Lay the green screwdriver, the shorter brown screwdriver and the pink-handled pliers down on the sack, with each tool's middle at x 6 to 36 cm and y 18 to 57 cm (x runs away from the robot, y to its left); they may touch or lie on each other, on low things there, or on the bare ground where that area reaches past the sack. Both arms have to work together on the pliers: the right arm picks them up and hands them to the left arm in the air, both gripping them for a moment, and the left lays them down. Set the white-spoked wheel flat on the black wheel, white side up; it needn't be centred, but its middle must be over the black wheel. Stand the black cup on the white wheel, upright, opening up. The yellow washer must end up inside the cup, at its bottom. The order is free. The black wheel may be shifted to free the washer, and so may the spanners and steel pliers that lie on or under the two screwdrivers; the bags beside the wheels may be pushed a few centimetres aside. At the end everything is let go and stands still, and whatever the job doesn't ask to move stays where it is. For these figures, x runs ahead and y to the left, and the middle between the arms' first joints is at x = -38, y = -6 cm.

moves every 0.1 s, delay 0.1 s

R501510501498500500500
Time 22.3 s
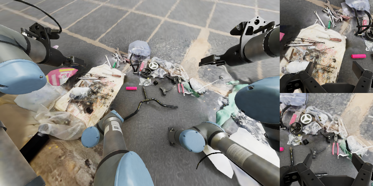C567 R587584326500588548600501499088 L409585332503588547600500494088

R503520502497500500500
R506541504493501500500
R508553505491501500500
R509566506489502500494
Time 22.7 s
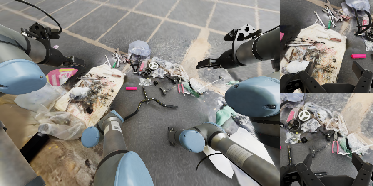C567 R589595327500591541600501498088 L409585332503588547600500494088

R510568507489501500494
R510571507488501500491
R510570507488501501500
R510570506488502501495
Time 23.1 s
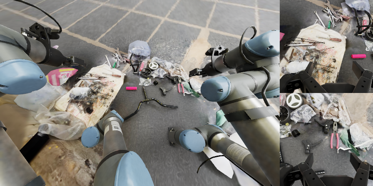C567 R592620329500596528600501497079 L409585332503588547600500494088

R510570507488502500500
R510570507488501500495
R510570507488501500500
R510569506489501501494
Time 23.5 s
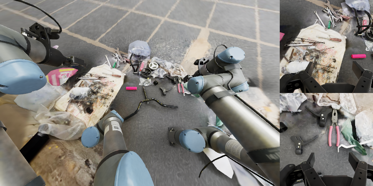C567 R595642331500599515600501495075 L409585332503588547600500494088

R510568506489502500500
R508556505491501500500
R506545504492501500500
R503523502496500500500
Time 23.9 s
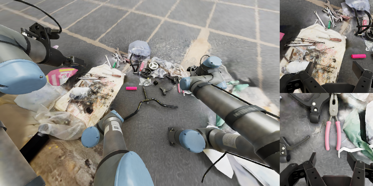C567 R599666333500600502600500493071 L409585332503588547600500494088

R502510501
hold
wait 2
R502511505
R503523508500501500500
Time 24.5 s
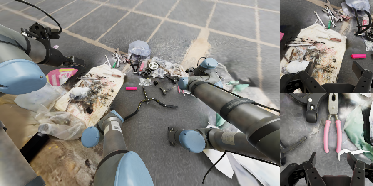C567 R599669333500600500600500493071 L409585332503588547600500494088

R504537510
R504541509500502500500
R503535506
R502525502
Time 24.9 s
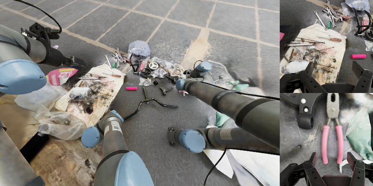C567 R601682337500600501600500491071 L409585332503588547600500494088

R500512499499500500460
R500506499499500500460
R500501499500500500460
R500501500500500500460
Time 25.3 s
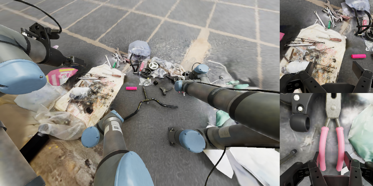C567 R601685337500600500600500491058 L409585332503588547600500494088

R500501500500500500460
R500501500500500500460
hold
hold
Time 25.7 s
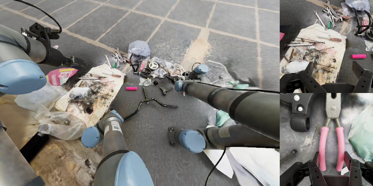C567 R601685337500600500600500491058 L409585332503588547600500494088

hold
hold
R499494493496500500490
R498487487492500501490
R497476483493500501490
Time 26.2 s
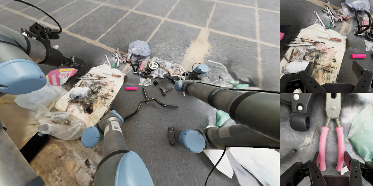C567 R601684335500600496600500491058 L409585332503588547600500494088

R496470484
R495461490
R493457495
R494470501
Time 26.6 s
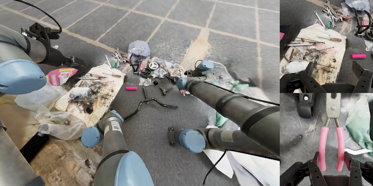C567 R599673331499600494600500491058 L409585332503588547600500494088

R497487501
hold
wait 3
R491499502501497500490 L506507504498496499500
R482498504501494501490 L512513507495492497500
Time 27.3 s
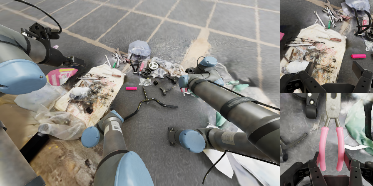C567 R598668331499600494600500491058 L409585332503588547600500494088

R461497507503487502490 L526527515490485494493
R449496509504483503490 L533535520487480492493
R435495511506479503490 L542543525485475491489
R432494512506478503490 L543546525484473490495
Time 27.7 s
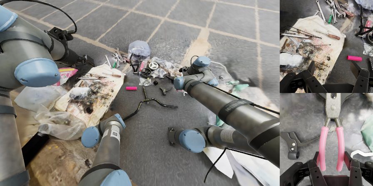C567 R582667335497600498599503510058 L420597338502594535598492518081

R429494512506477503490 L545546526484473490490
R429494512505476504490 L545545527484473490494
R429494512505476504490 L545545527484473490490
R429494513506476504490 L545545526483473490495
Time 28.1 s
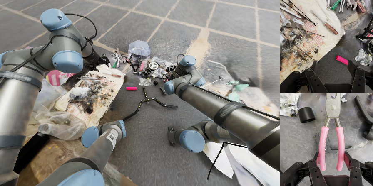C567 R556665339492600503592506539058 L436613347505599516585487552070

R429494513506477503490 L545546526483473490490
R429495513506477503490 L546546526483473490494
R428495513506477503490 L545545526484473490490
R428495512506476504490 L545544526484473490495
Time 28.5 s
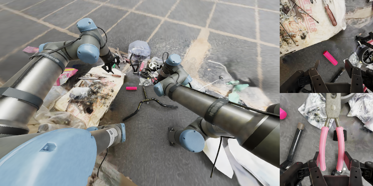C567 R534663343487599508579505561058 L450628355514599500564491576060

R429494512506477504490 L537536521487478492493
R429494512505477504490 L529529517489483493500
R430495512505477503490 L515515509495492496500
R431495512505477503490 L507507504498497498500
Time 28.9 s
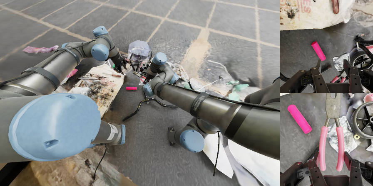C567 R509661348480597510558503581058 L463640362525596490541499591053

R445496510505482503490 L501500500
R458496508504486503490
R479499503502493501490
R490499501501497500490
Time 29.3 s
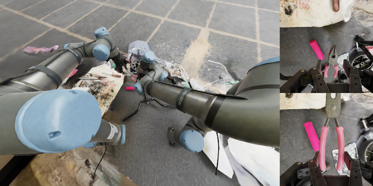C567 R490659352475596511539500592058 L463641363526596489540500591053

hold
hold
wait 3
L503511499
L505521498
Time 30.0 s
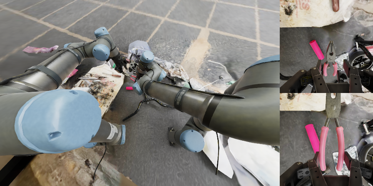C567 R489659352475596511538500592058 L464641363525596489541499591053

L508531497
L508532497
L506522498499500500460
L503511499499500500460
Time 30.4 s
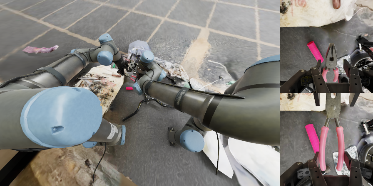C567 R489659352475596511538500592058 L466651362525596489541499591051

L500502499500500500460
L500502500500500500466
L500501500500500500471
L500501500500500500471
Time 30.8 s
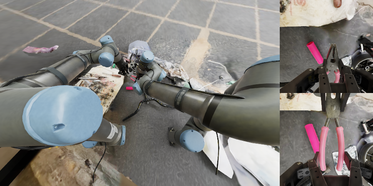C567 R489659352475596511538499592058 L466651362525596489541500591029

L500501500500499500471
hold
hold
hold
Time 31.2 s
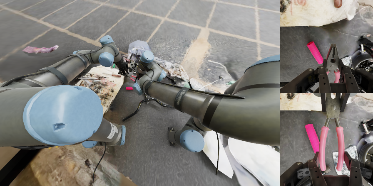C567 R489659352475596511538500592058 L466651362525596489540500592029

hold
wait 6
R499500500500499500519
R499500500500499500519
R499500500500499500519
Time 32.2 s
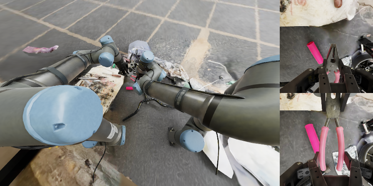C567 R489659352475596511538500593062 L466651362525596489540500592029

R500500500500500500515
hold
hold
hold
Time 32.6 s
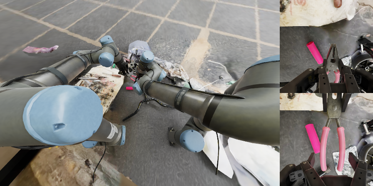C567 R489659352475596511538500593076 L466651362525596489540500592029

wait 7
R510488498499502500500
R521475496499504500500
R530474506496518499494 L489505499500496498490
R531484517495530498494 L479510497500492496490
R530495528493539496488 L460519494499485493490
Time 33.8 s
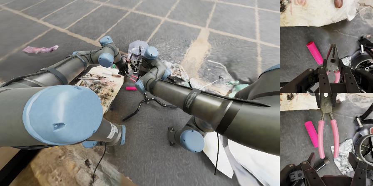C567 R497652354478597511554503584071 L463653361528596490536499593029

R528498528493539496493 L450524492499481491490
R526499529492539496488 L440529491499477490490
R526499529492539497493 L440529490499477490490
R526500529492539497488 L439529491499476489490
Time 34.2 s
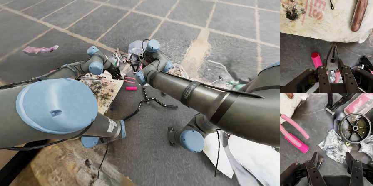C567 R507651364488599510587505548058 L444663358540592498511498599029

R527501529493539497493 L439529491499476489490
R527502529493539498487 L446533492499479490490
R528502529493539499493 L454537492499482492490
R528504528492539501487 L473534495499490495490
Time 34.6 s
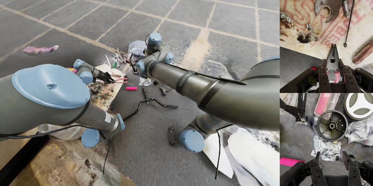C567 R516651373494600506600505507048 L426672356550586508486499599029

R528505527492540502494 L487529498500495498490
R528506528492540503487 L498516500
R528506528493539503493 L499508499
R529508528493539504487 L500501500500500499516
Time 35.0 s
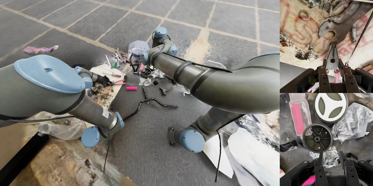C567 R527653384493600499588506452033 L420681355551585511479499598029

R530509527493539504493 L500501500500500499516
R531510528494539506487 L501501500499500500515
R530510528494539506493 L500500500499500500508
R531511529495539507486
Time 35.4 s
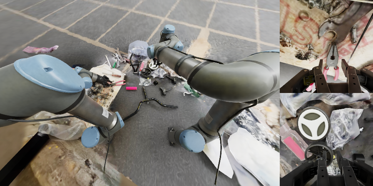C567 R537655393486599497560506420023 L420681355552585511479500598044

R530511529495539507492
R531512528496539508486
R530511528495539508493
R527510524496534507489
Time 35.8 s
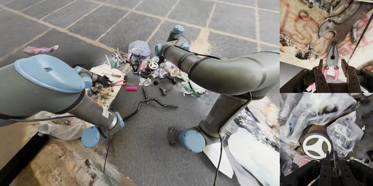C567 R549659404475597501508503400006 L421681355552585511479500598044

R522508521496528505495
R512506511498515503500
R506504505499506501500
hold
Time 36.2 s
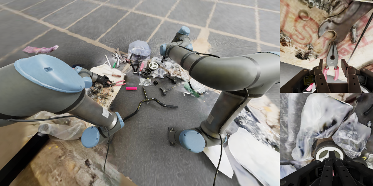C567 R555661409471596504484500401001 L421681355552585511479500598044

hold
hold
hold
L496487503501504501500
L493474506502507502500
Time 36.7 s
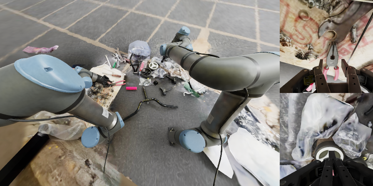C567 R555662409471596505484500401001 L420681355552585510480500598044

L492474520505519505500
L496484531507528507500
L499494541509536509500
L500496540509536509500
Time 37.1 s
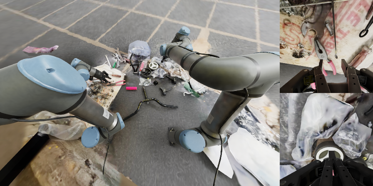C567 R555662409471596505484500401001 L418673365547588502510492599044

L500497540509536508500
L500496540508536508500
L500496540508536508495
L500497541508536509495
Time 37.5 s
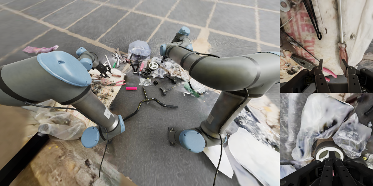C567 R555662409471596505484500401001 L418672378538592494548486586044

L499497540509536509494
L499497541509536509500
L499496540509536508500
L500497541508536508500
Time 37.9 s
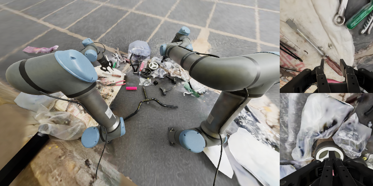C567 R555662409471596505484500401001 L417671394522597490585486550038

L500497541508535508500
L500497541508535509500
L499496541508535509500
L500496540508535508500
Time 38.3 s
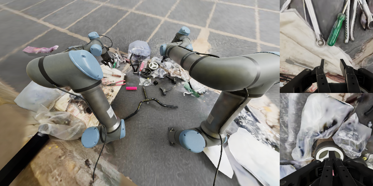C567 R555662409471596505484500401001 L417669407510599493599491513038

L500497533507528506495
L500498525505522505495
L500499513503511503500
L501500506501505501500
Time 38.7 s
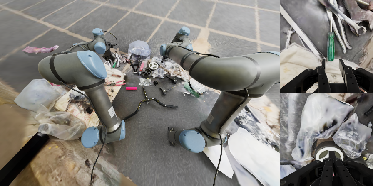C567 R555662409471596505484500401001 L417668418500600499598499479033

hold
hold
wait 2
L502511505
L503522510500499500500
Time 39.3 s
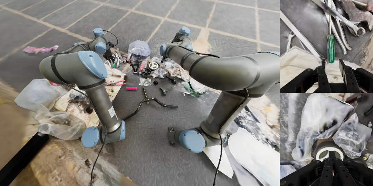C567 R555662409471596505484500401001 L417669419500600500597500477033

L504533512
L504535511
L503530506
L502523503
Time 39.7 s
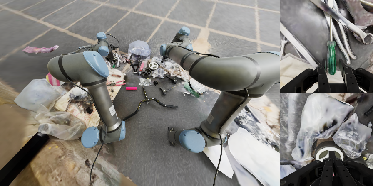C567 R555662409471596505484500401001 L418681423500600500598500478033

L501511500500499500467
L501506499500499500467
L501501499500500500470
L501501499500500500478
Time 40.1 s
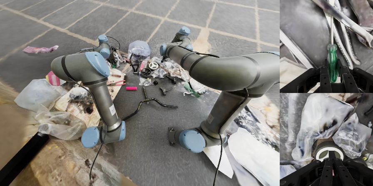C567 R555662409471596505484500401001 L418683423500600500598500479022

L501501499500500500478
L501501499500500500478
hold
hold
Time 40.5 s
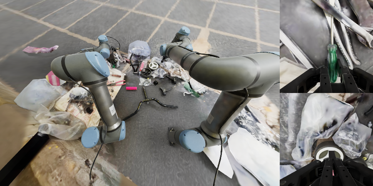C567 R555662409471596505484500401001 L418683423500600500598500479022

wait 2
L501500499499494500490
L502500499498488500490
L503499498493480501490
L503498499489477501490
L502498499484482501490
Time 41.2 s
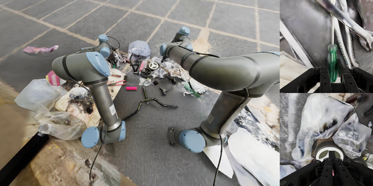C567 R555662409471596505484500401001 L419683423500600493600500499022

L501499498482490499490
L500500499487497499490
L500501499494499500490
L501499489498500500490
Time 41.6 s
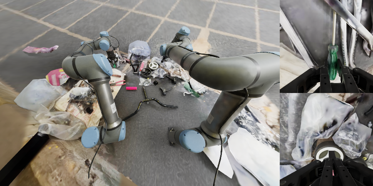C567 R555662409471596505484500401001 L419683422502597477600500508022

L502497479498500500490
L504494470496500499490
L502492471496500500490
L502490472495500500490
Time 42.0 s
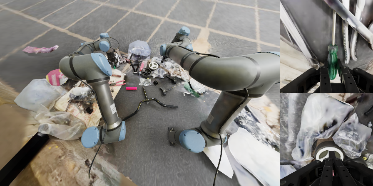C567 R555662409471596505484500401001 L420682414502596473600500508022

L502490471495500500490
L501492482
L500495492
L499497501
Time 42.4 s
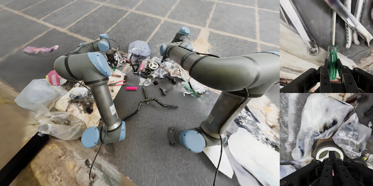C567 R555662409471596505484500401001 L420680407503595469600500508022

L499497501
L499498500
hold
hold
